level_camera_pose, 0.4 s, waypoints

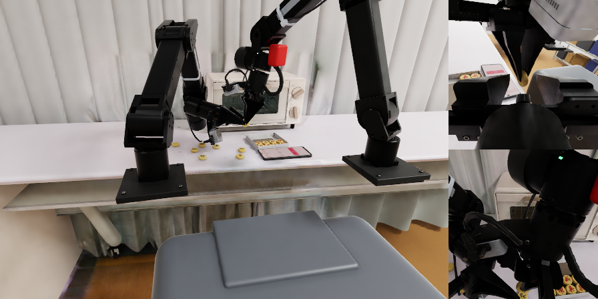R 69 235 765, -25 96 -15, 12 -12 -99, 8. L 60 240 764, 90 17 -39, -35 -24 -91, 43. Camera 352, 0 40 92, 100 0 0
R517559441475596485512488401008 L515560441590517461465476409043

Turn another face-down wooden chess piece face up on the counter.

R517559441475595484422470445004 L515560441590517461465476409044
